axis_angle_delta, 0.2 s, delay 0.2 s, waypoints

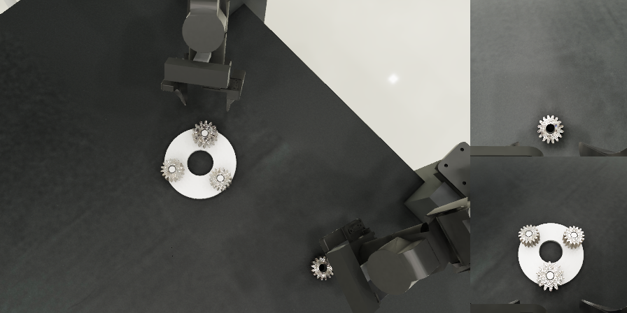R 226 -125 90, 55 45 -71, 62 -78 -1, 74. L 253 245 78, 61 -21 -77, -32 -95 0, 73. Camera 362 95 846, -13 -14 -98, -73 68 0

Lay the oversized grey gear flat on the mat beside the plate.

right position: -0.2 -0.4 -0.8; rotation: -0.74 0.45 -0.50 1.5
left position: 0.0 0.0 0.0; rotation: 0.09 0.76 0.64 0.3
